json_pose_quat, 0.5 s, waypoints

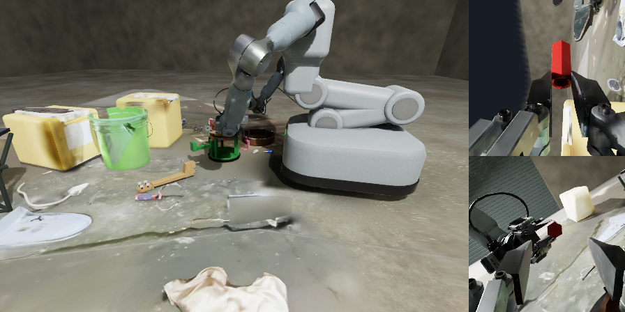R 341 -68 329, 36 92 16, 85 -25 -47, 50. L 360 14 335, 27 -96 8, 2 -8 -100, 16. Camera 43 1275 603, 20 -89 -40, -98 -22 0
{"right": {"position": [0.341, -0.068, 0.329], "rotation": [0.571, -0.607, -0.224, -0.506], "gripper": 0.050}, "left": {"position": [0.360, 0.014, 0.335], "rotation": [0.099, -0.093, 0.671, -0.729], "gripper": 0.016}}

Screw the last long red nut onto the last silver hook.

{"right": {"rotation": [0.571, -0.607, -0.226, -0.505], "gripper": 0.049}, "left": {"position": [0.362, 0.015, 0.335], "rotation": [0.100, -0.097, 0.669, -0.730], "gripper": 0.000}}
